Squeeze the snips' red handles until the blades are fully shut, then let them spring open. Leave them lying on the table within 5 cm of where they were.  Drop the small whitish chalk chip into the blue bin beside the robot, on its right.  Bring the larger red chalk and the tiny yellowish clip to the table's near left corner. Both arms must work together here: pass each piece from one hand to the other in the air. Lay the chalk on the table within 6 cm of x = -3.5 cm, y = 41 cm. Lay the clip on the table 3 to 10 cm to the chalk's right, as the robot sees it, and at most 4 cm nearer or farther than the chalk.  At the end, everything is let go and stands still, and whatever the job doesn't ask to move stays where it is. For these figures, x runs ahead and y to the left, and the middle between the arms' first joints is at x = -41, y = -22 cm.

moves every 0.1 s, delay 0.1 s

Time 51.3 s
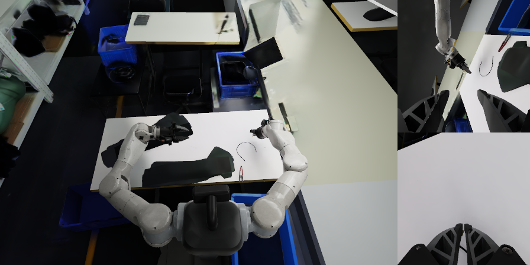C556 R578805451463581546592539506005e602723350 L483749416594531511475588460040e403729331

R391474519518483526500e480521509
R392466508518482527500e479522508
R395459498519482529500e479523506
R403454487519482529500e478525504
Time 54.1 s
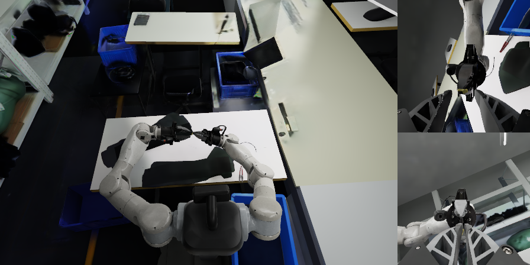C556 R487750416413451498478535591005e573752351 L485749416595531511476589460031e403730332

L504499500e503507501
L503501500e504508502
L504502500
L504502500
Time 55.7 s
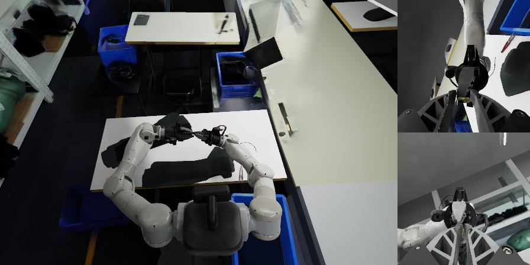C556 R487750416413451498478535591005e573752351 L489750416594531511476589460020e406734333

L500500500500500500494
L500500500500500500494
L500499500500500500494
L500499500500500500495
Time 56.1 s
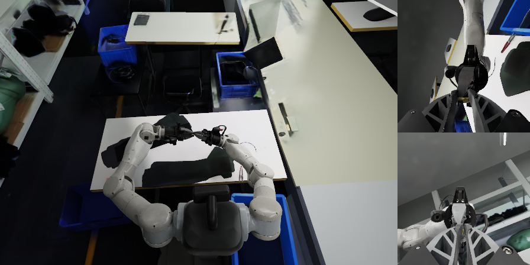C556 R487750416413451498478535591005e573752351 L489750416594531511476588460015e406734333

L500499500500500500495
L500499500500500500507
hold
hold
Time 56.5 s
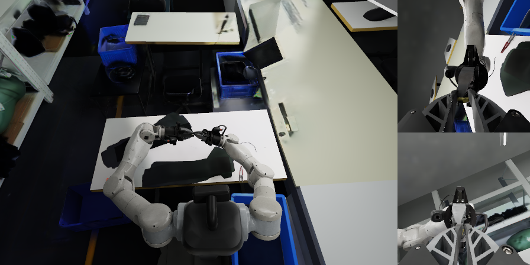C556 R487750416413451498478535591005e573752351 L489750416594531511475588460015e406734333

hold
R500500500500500500514
R500500500500500500514
R500500501500500500509
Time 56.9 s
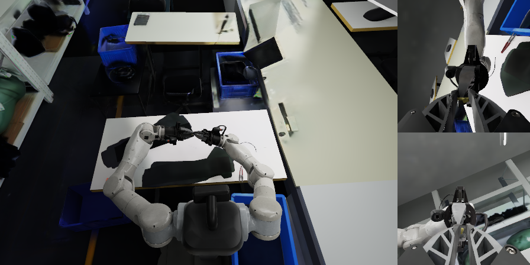C556 R487750416413451498478535591013e573752351 L489750416594531511476588460015e406734333

hold
hold
hold
R504486499500500500540 L488482499
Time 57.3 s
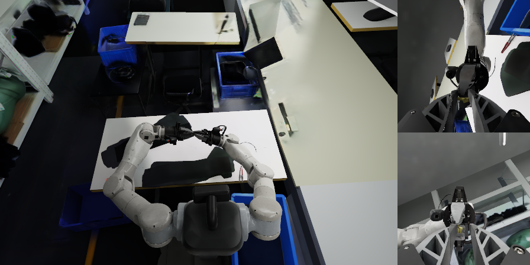C556 R487750416413451498479535591018e574752351 L489750416594531511476588460015e405733333

R509474500500500500540 L475463498
R508480500501500500540 L481471500
R502492500501500500531 L495492501
R500499500500500500519 L501503499
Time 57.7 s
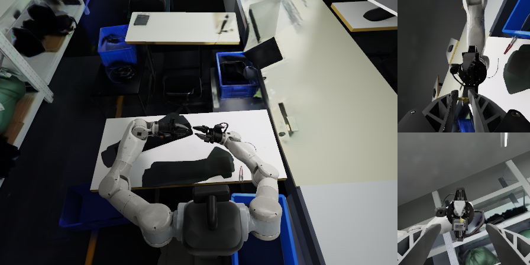C556 R489744416413452498479535591069e578750351 L483740416594531511476589461015e403729331

R501500501499500500507 L501502499
L500502500
L500502500
hold
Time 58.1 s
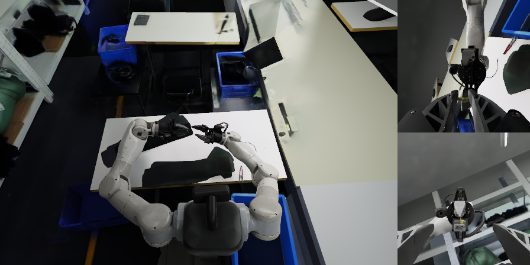C556 R489744416412452498478535591081e579750351 L483740416594531511476589460015e403729331

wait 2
L481524507495494506500e497500496
L423584519483480521500e488498484
L341648511467463539500e479495471
L380602500476473527500e486496479
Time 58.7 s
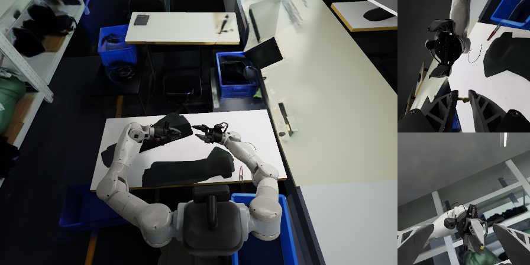C556 R489744416412452498479535591081e579750351 L452773420575561523466566433015e400728326

L352597463472470530500e485495475
L400563469481480521500e491496484
L339577425470469531500e486492473
L404543449481481520500e493495486
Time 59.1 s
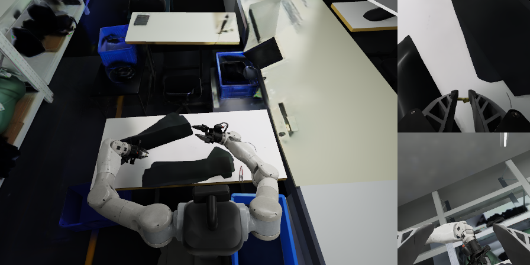C556 R489744416412452498479535591081e579750351 L403804404540590517477528407015e394726317

L376537418477476523500e490493478
L409523430481481519500e494495485
L436513449488487512500e495496488
L492501493
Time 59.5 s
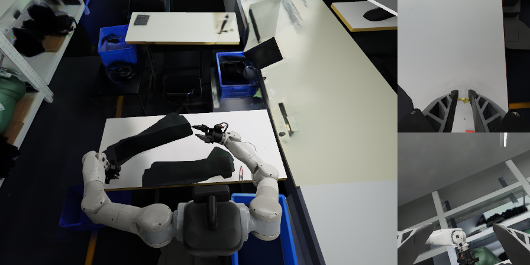C556 R489744416413452498479535591081e579750351 L365814377513599500499500400015e391724311

L502500502
hold
hold
L500506500
L500512500
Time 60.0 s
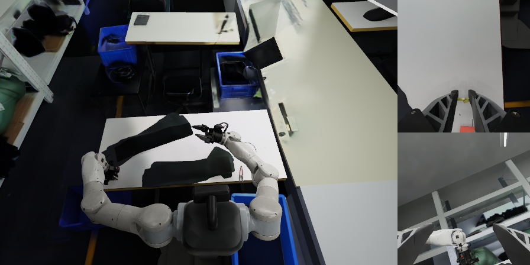C556 R489744416413452498479535591081e579750351 L365815378514599500498500400015e391724311

L500511499
L499504499499499500514
L498501500500499500512
L499500500500500500507
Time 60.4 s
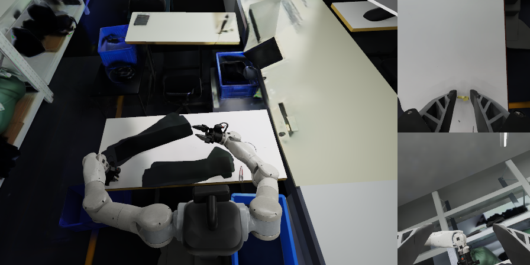C556 R489744416413452498479535591081e579750351 L365818378514599500499500400026e392726312

hold
hold
hold
L500478500500500501528
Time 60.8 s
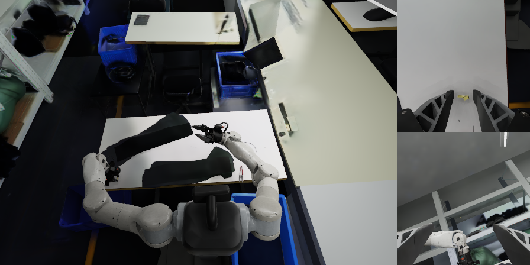C556 R489744416413452498479535591081e579750351 L365818378514599500499500400026e392725312

L500456500500500501528
L500444504501500500540
L503446504501501499531
L502467503502500499519
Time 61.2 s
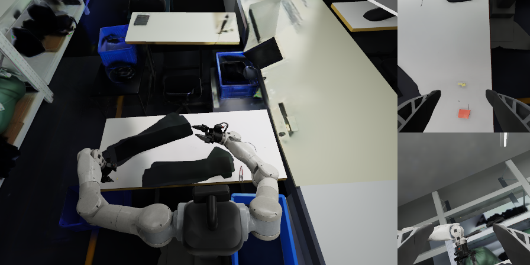C556 R489744416413452498479535591081e579750351 L365799377513599499499499400078e390720308

L501489502501500500505
hold
hold
hold
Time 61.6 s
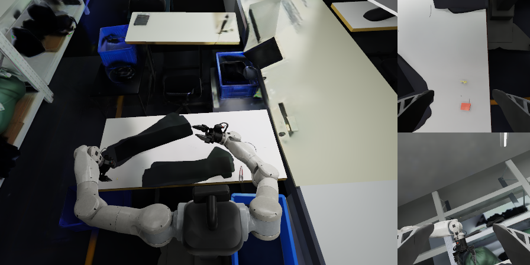C556 R489744416413452498479535591081e579750351 L365796378514599499499500400082e389718306

hold
hold
hold
hold
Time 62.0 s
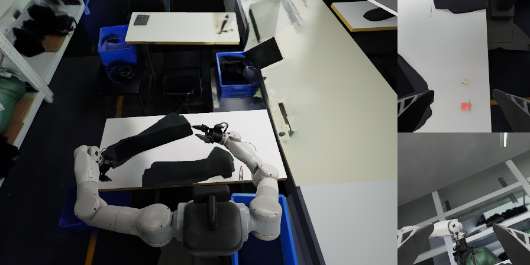C556 R489744416413452498479535591081e579750351 L365796378514599500499500400082e389718306

hold
hold
hold
hold
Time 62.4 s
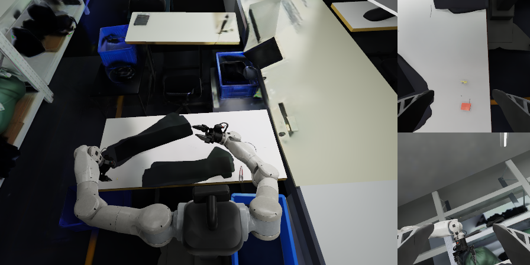C556 R489744416413452498479535591081e579750351 L365796378513599500499500400082e389718306

hold
hold
hold
hold
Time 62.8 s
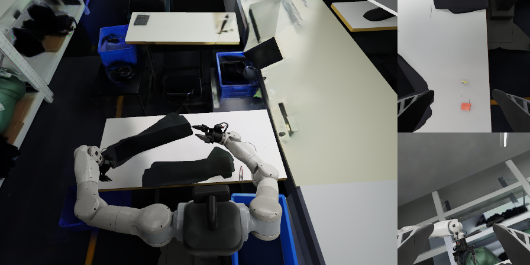C556 R489744416413452498479535591081e579750351 L365796378513599500499500400082e389718306

done
